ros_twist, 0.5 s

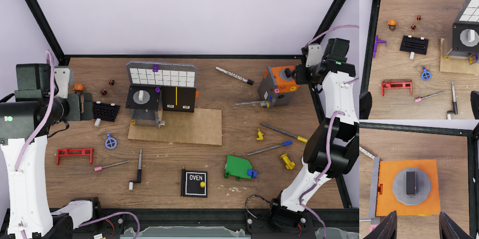R 470 -413 216, 64 4 -77, 9 -100 2, 39. L 235 310 365, 64 -1 -77, 1 -100 2, 96. Camera -178 25 979, 51 -1 -86, 0 -100 1

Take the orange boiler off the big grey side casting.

right_twist: {linear: {x: 0.008, y: 0.000, z: 0.001}, angular: {x: -0.01, y: -0.02, z: 0.02}}
right_gripper: {position: 0.038}
left_twist: {linear: {x: 0.000, y: 0.000, z: 0.000}, angular: {x: 0.00, y: 0.00, z: 0.00}}
left_gripper: {position: 0.096}
